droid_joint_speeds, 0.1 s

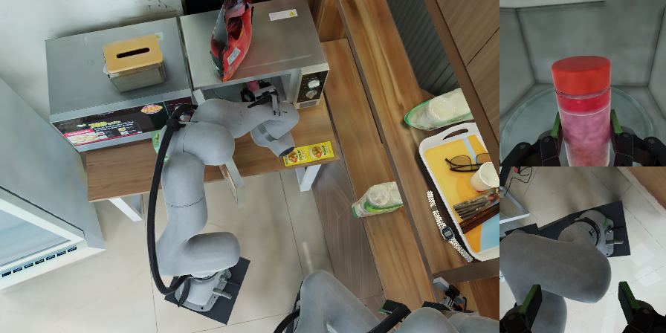R joints -24 -76 -26 -139 -7 56 -16, 18 -332 447, 3 34 -94, -23 -91 -34, 86. L joints 29 45 -36 -118 139 97 -144, 713 317 130, 72 68 -10, 69 -73 -1, 50. Camera -111 11 1589, 32 12 -94, 35 -94 0

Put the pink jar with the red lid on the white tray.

[0.00, 0.00, 0.00, 0.00, 0.00, 0.00, 0.00, 0.00, -0.06, -0.15, -0.15, -0.30, -0.21, -0.18, -0.09, 0.89]
